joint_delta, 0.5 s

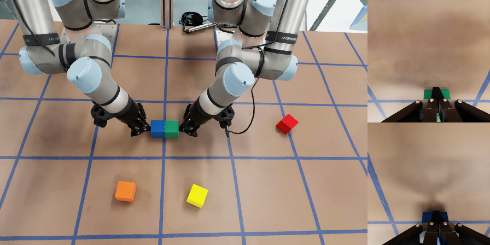R joints 98 -69 124 -149 -66 99, 456 -61 32, 0 42 -91, -100 -1 0, 0. L joints -98 -111 -124 -31 65 -100, 455 62 29, 0 -42 -91, 100 1 0, 0. Camera 816 17 706, -50 7 -86, 2 100 6

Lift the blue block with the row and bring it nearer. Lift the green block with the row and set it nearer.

R501416471611502500499 L500584529388498501500
